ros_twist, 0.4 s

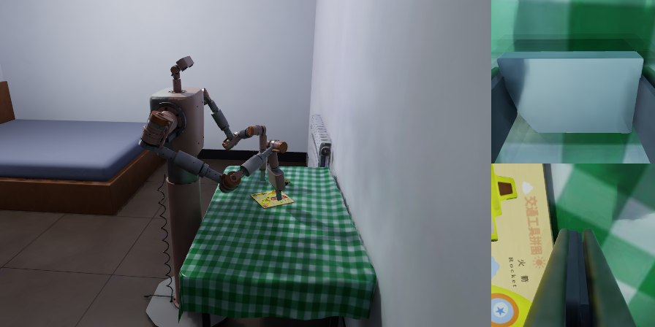R 509 -59 55, 17 6 -98, 39 -92 1, 0. L 408 270 28, 2 -6 -100, 0 -100 6, 47. Camera 513 -1776 863, -10 93 -34, 99 10 0

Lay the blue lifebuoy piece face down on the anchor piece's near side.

right_twist: {linear: {x: 0.001, y: -0.003, z: -0.010}, angular: {x: -0.03, y: 0.03, z: 0.00}}
right_gripper: {position: 0.000}
left_twist: {linear: {x: 0.000, y: 0.004, z: -0.012}, angular: {x: 0.05, y: -0.01, z: 0.00}}
left_gripper: {position: 0.043}
